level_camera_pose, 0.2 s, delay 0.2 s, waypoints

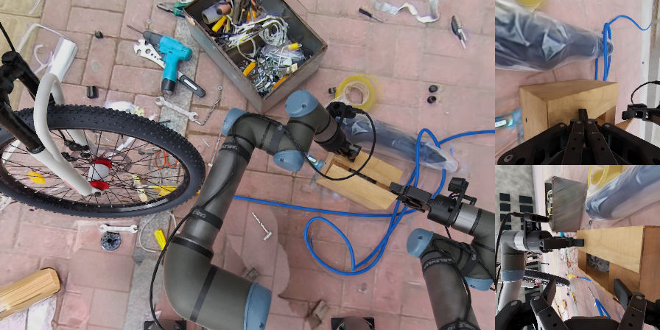R 408 999 58, -81 42 42, 37 91 -19, 87. L 318 1051 158, 63 71 -32, 63 -71 -32, 0. Camera 1199, 0 99 13, 100 0 0
R602750265419542542537591481087 L579763289563571468563429468000

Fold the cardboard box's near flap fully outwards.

R598745258419542541537591481087
